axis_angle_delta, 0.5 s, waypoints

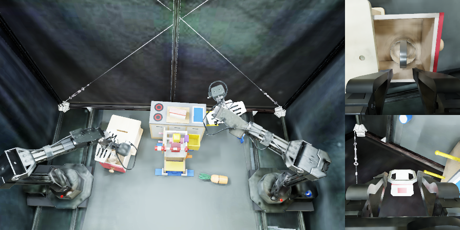R 265 -243 285, 42 -35 -84, -18 88 -45, 47. L 145 292 117, 1 0 -100, -97 24 -1, 29. Camera -214 14 1245, 44 -1 -90, 2 -100 2

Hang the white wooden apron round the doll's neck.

right position: -0.7 2.4 7.1; rotation: -0.73 -0.12 0.67 34.3; gripper: 0.2
left position: 0.0 0.0 0.0; gripper: 2.8
